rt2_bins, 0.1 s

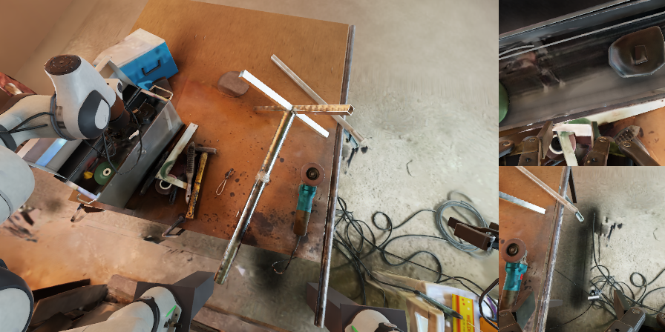R 348 -445 413, 50 2 -87, -4 -100 -4, 88. L 595 519 243, 5 12 -99, 81 -59 -3, 47. Camera 266 43 934, 33 5 -94, 9 -100 -3

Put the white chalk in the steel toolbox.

0 128 128 128 128 128 128 0 125 138 126 129 128 139 234
